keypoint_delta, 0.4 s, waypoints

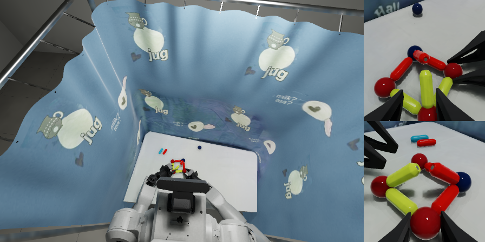R 57 1374 319, -68 34 65, 70 0 72, 34. L -32 1331 331, 69 50 52, 60 0 -80, 38. Camera 1400, 2 87 49, 100 -2 0

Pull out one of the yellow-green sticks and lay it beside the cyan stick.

R500500500505500505495500495 L513508493495502513482503513
